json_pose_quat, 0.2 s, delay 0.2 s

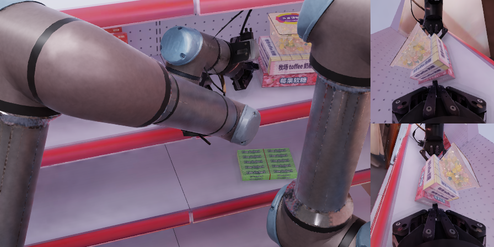R 522 -441 27, 67 49 -56, 70 -14 70, 0. L 555 -267 26, 42 -72 -55, -69 13 -71, 0. Camera -358 173 661, 75 -22 -63, -28 -96 0
{"right": {"position": [0.522, -0.441, 0.027], "rotation": [0.091, 0.601, 0.649, 0.458], "gripper": 0.000}, "left": {"position": [0.555, -0.267, 0.026], "rotation": [0.008, 0.456, -0.753, 0.474], "gripper": 0.000}}

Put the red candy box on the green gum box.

{"right": {"position": [0.523, -0.437, 0.038], "rotation": [0.091, 0.600, 0.649, 0.459]}, "left": {"position": [0.553, -0.272, 0.039], "rotation": [0.010, 0.455, -0.754, 0.474], "gripper": 0.001}}
